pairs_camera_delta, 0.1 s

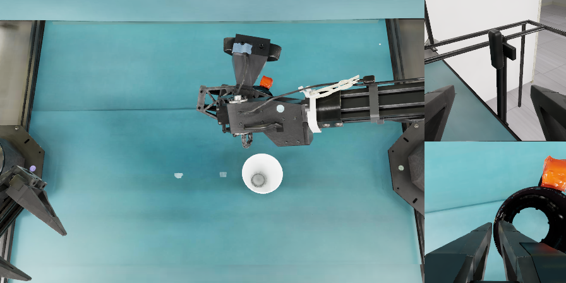R 53 -82 746, 5 -23 97, 99 16 -1, 2. L -231 148 498, 82 55 -13, -57 79 -22, 65. Camera 810, -1 -28 -96

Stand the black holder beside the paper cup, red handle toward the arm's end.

R: position x=+34 y=+0 z=+10 rotation rx=+0.6 ry=+6.2 rz=+10.3 grip=-2 | L: position x=+0 y=+0 z=+0 rotation rx=+0.0 ry=-0.1 rz=-0.1
